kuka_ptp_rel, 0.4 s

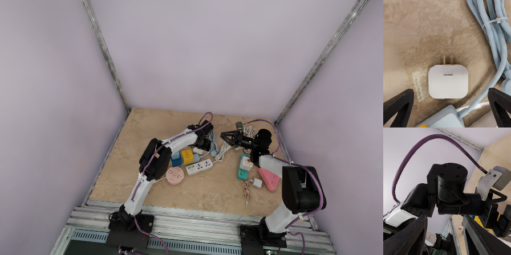R joints 7 100 52 50 -68 68, 389 -98 249, 25 97 1, 38 -9 -92, 42. L joints -37 131 108 -48 -8 -23, 435 14 66, 35 -9 -93, -21 -98 2, 87. Camera -90 42 871, 64 3 -77, 9 -100 3

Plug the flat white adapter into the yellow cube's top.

R: PTP_REL {A1 -0.07, A2 0.28, A3 0.38, A4 0.10, A5 -0.41, A6 -0.10}
R: GRIP(42.3)
L: PTP_REL {A1 0.04, A2 0.28, A3 -0.20, A4 0.02, A5 -0.09, A6 0.07}
L: GRIP(88.2)
